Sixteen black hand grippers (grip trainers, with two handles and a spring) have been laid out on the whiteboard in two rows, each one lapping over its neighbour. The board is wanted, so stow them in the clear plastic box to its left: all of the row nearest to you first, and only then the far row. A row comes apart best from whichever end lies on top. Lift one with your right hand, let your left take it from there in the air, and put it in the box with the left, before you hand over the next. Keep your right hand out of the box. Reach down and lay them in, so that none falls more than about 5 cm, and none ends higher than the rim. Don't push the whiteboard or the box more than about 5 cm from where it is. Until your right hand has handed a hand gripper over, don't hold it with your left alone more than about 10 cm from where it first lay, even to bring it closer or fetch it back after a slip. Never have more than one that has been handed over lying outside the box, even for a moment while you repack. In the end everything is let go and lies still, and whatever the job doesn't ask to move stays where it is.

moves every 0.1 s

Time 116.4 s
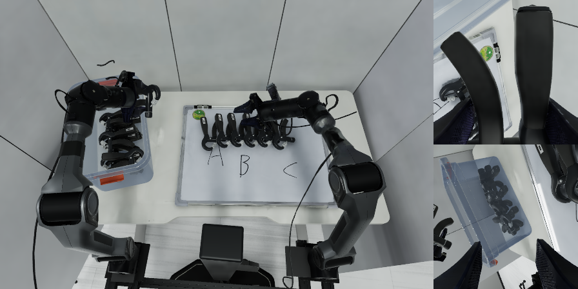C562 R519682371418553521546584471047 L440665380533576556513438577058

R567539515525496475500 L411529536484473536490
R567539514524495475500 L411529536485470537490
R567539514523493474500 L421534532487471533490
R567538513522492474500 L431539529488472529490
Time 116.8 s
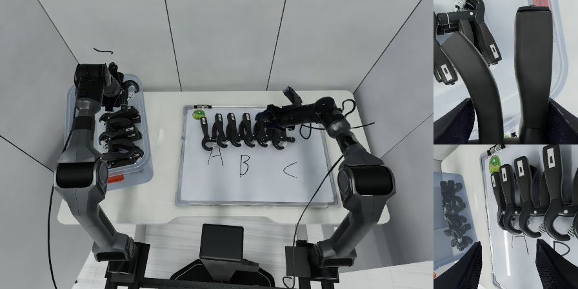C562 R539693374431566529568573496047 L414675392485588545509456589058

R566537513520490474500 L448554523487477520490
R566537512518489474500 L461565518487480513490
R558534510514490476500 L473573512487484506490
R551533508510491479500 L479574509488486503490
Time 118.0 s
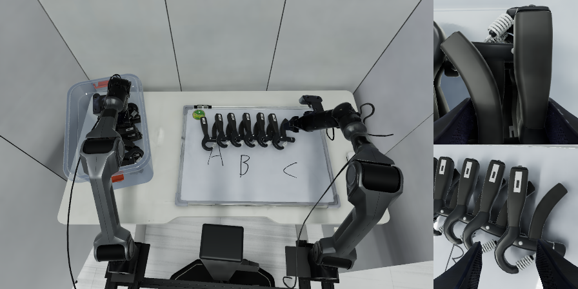C562 R565707377451580536587541527047 L401717399466593516488479597058

R506507501 L493503502501499504490
R504505501 L493503502501499504490
R502503500 L493503502501499503490
L493504502501500503490
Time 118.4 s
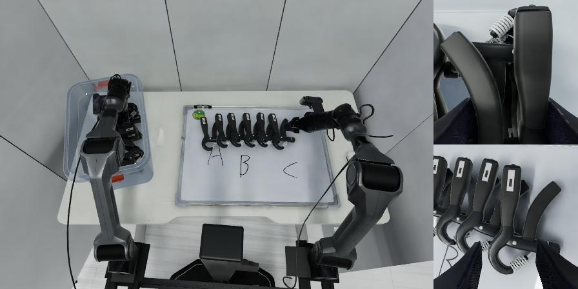C562 R567709377452580536588540526047 L400718399465592516488478597058

L495503502
L496502501
L498501501
hold
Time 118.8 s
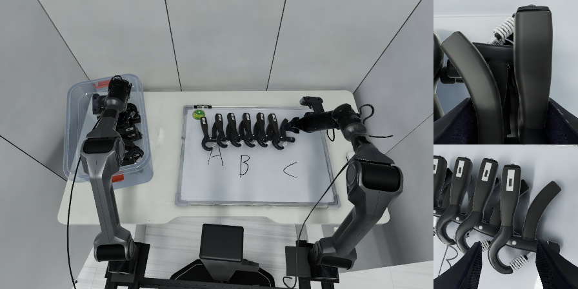C562 R567709377452580536588540526047 L399718399463591517488477597058

hold
hold
R497504506500502498496 L500499500500500500520
R494509511501504497500 L500498501500500500520
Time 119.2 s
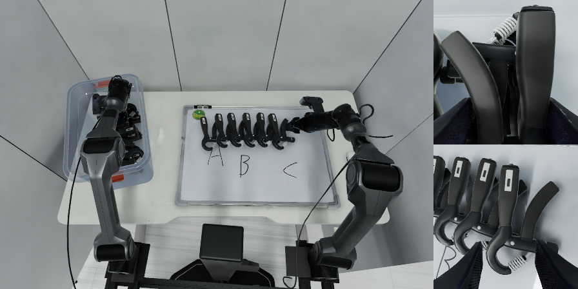C562 R567710378454581536588539525044 L399718400463591517488477597068

R487518524504509494500 L500497501500500500515
R479523534507511492500 L501497499
R474529540509512492500 L502495498
R473531541509511493500 L502493498
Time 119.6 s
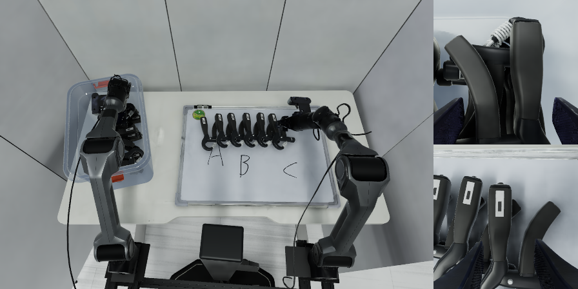C562 R561719387465582545594530517043 L398717400463591519488476596076

R479525536508508496500 L504485498
R484519530506506498500 L505477497499502500500
R490511521504503499500 L510465495500503500500
R493506516503502500500 L514455493502505500500
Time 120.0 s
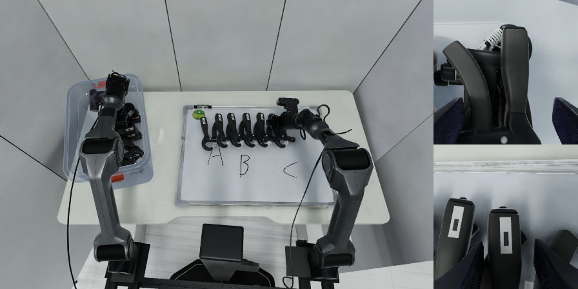C562 R557727394471582550596525514043 L398713401462590520489474596076

R495501510502501501460 L520442492505507500500
R496499506501501501460 L525436492506509500500
R497497504501500501472 L530437489507510499500
R497497504501500501473 L532440486506511498500
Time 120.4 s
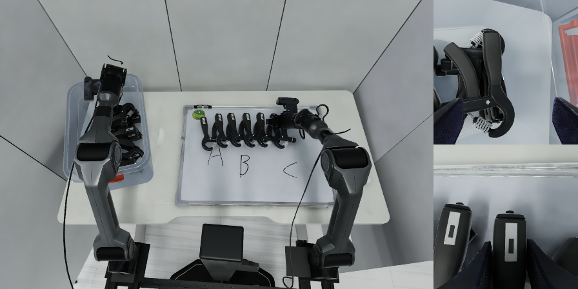C562 R557728396472581551596525513029 L403694401463587531496465593076

R497492504501500501473 L536447480505513493500
R498487503 L540455475503516490500
R498474501 L546467467501519483509
R498462499501501503490 L551475462499522479509
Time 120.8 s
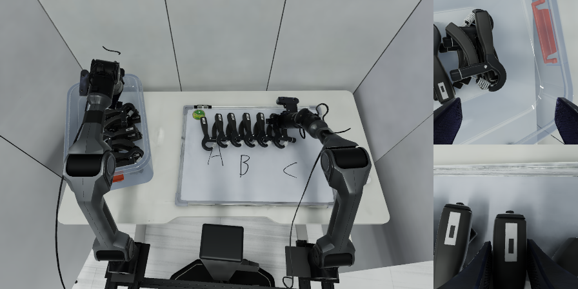C562 R557727395472582550596526513029 L414677393479588543507458590082

R488447495499503508490 L557480458500524474505
R480437492498505513490 L559482456502526471500
R462437485493509522490 L561482455504525469500
R447439478490510528490 L563480455507525468500
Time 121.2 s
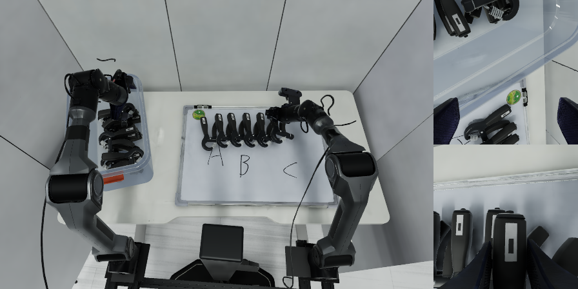C562 R550713393464580548592539504028 L431672379518588543515454587084

R433442473485511533490 L564478456510523467500
R427442471483510536490 L564476456512521466500
R425441470480509537490 L563475456513518466500
R425440470478507538490 L562473457515516466500
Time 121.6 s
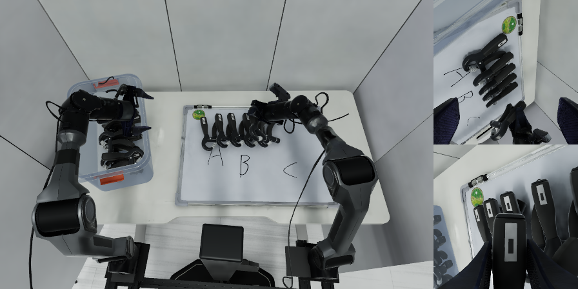C562 R531701386444573540574565485028 L447667366552573544513443581084

R425439469476505537490 L559473458516513468500
R425438468475503536490 L555472460516511469500
R425438466472499535490 L545474466515508473500
R426440465471496534490 L538476471513506476500
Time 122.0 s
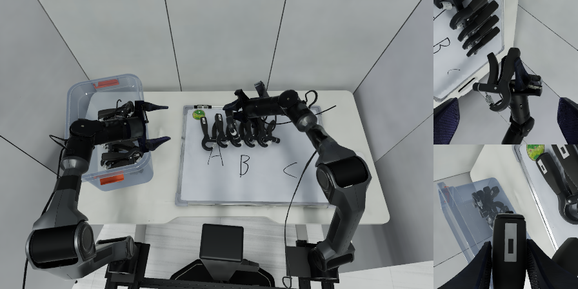C562 R504683377419553526540582459028 L464661352578543545497430571084

R434447467472494530490 L528480478511504482500
R442454469474493526490 L521484483508503487500
R457463476480493519490 L514487489506503492500
R469469481485494514490 L510489493505503495500
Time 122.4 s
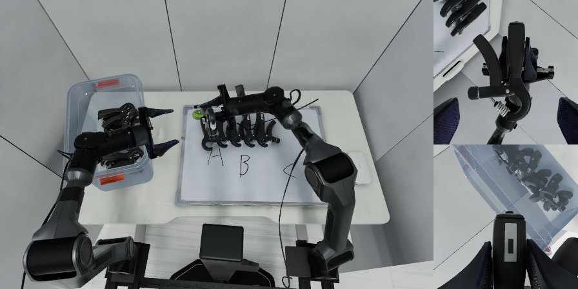C562 R487672370407536511522577440028 L468659348583531547489427567084

R482478487492496509490 L507491495504503497500
R491483491496497506490 L507492494503503498500
R495486493498498504490 L506492494503503498500
R497487493499498503490 L506492494503503498500
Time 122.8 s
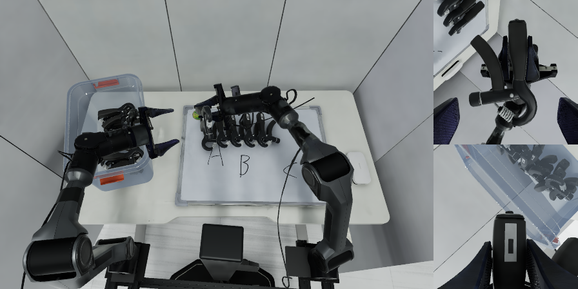C562 R484671370406533509520575437028 L469658348583530548489426566084

R497487493499498503490 L505493495502502498500
R497487493499498503490 L505495496501502498500
R497488494499498503490 L504497496
R498490496 L502499497
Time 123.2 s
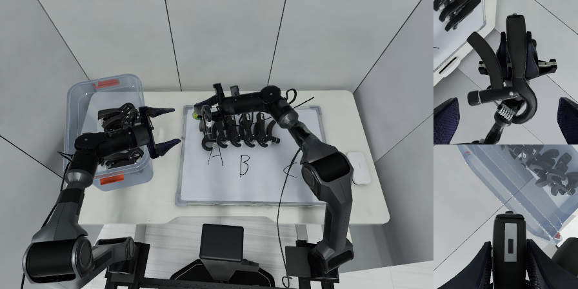C562 R483669368405531507520574436028 L470657348584527547488425565084

R499493497 L501500498
R500496499
R500498499
R501498500
R501498500
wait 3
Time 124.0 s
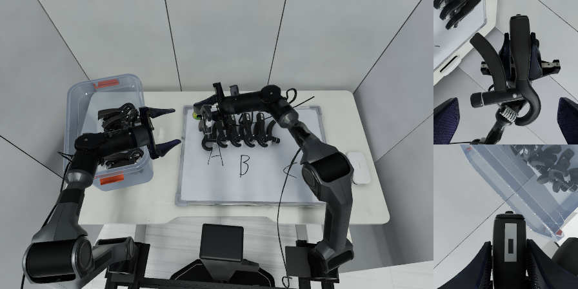C562 R483668368405530507519574436028 L470657347584527546488425565084

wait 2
L507502505
L515503510498500500500
L530507521497499499500
L540511531495497499500
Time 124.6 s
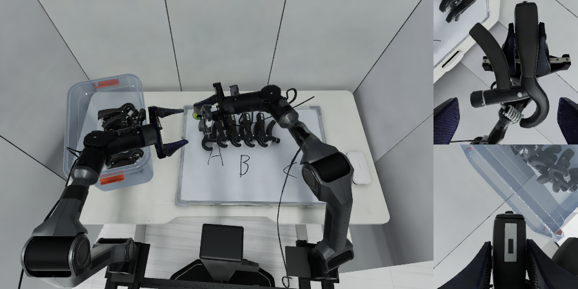C562 R483668368405530507519574436028 L477658348586527543491426566084

L542513535495495499500
L541514533495495500500
L529511526497496500500
L519508519498496500500
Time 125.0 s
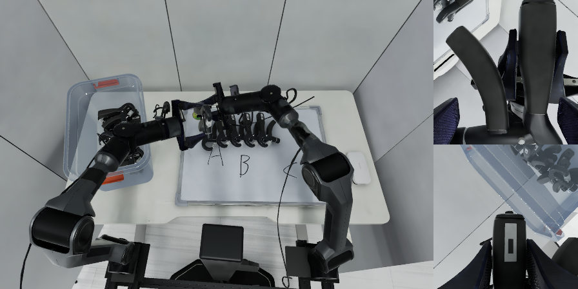C562 R483668368405530507519574436028 L490662356585529544488429569084

L508504513499497500460
L503502510500498501460
L501501508500498501460
L501503505500499501460
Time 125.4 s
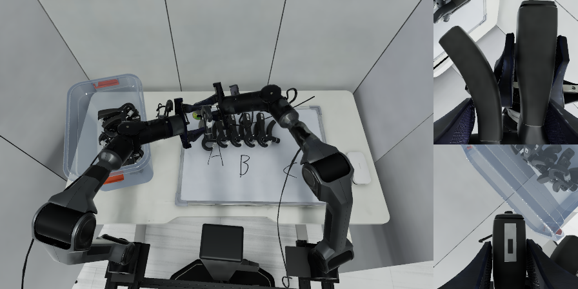C562 R483667368405530506519575436028 L491662358585528545487429569057

L500503505500499501460
L501503505500499502460
L500503505
L500503504
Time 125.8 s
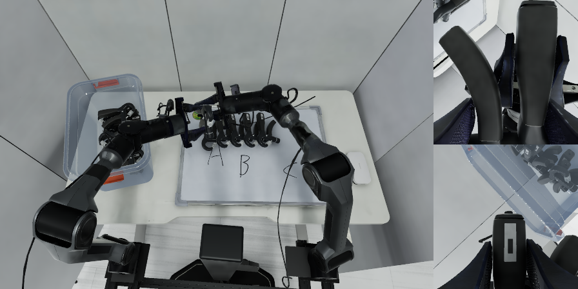C562 R484667368405530507519575436028 L492662358585529545487429569057

R498501499500500500520 L499503502
R498501498500500500520 L499503501
R498501498500500500516 L499502501
R499502498 L499498501
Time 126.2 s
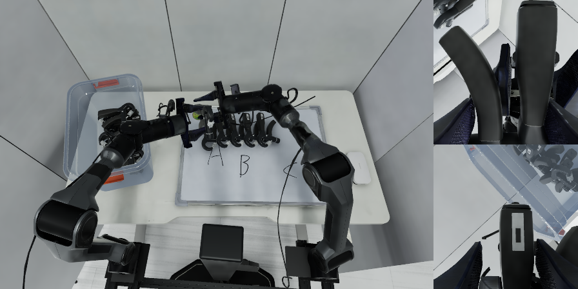C562 R484667369405530508518575436046 L492664359584531545488429570057

R499503498 L499497500
R499503498 L499496500
R499503499 L499496500
R499503499 L499497500
R499503499 L500497500
R503502499 L495496498
R506500498 L490494496
R515501500502500498500 L476493497501499504490
R524502501503501496500 L463492498501498508490
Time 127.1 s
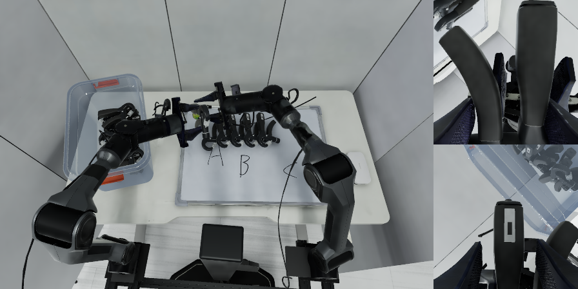C562 R484666367405530507519575437046 L487663359582532547488429569057

R536509504507503491500 L446494502500496517490
R546516509510505487500 L436496505498495523490
R554526513516507481500 L426501509495492531490
R558534517520508476500 L420506512492489535490
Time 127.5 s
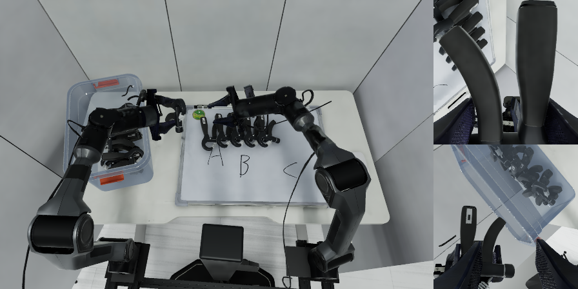C562 R497671366410542513529578445046 L466660364567552553501428569057

R561541519523507472500 L415511514488484537490
R564544522525507469500 L412516517485481537490
R565545522525504468500 L410523519482477537490
R565545522525502467500 L409526519481474537490
